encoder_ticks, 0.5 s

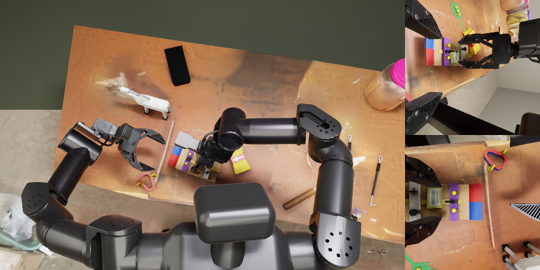R joints -81 -18 101 -101 -102 57 -29, 332 62 73, 9 24 -97, 93 -36 0, 59. L joints -30 58 -49 -80 30 -22 -82, 331 192 129, -30 -81 -50, -94 35 0, 99. Camera 13 58 1315, 32 -1 -95, -1 -100 1
1127,1842,3198,904,884,2698,1719,59,1709,2706,1489,1143,2394,1795,1114,99

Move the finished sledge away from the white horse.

1140,1857,3208,928,909,2688,1737,103,1709,2706,1489,1143,2394,1795,1114,100
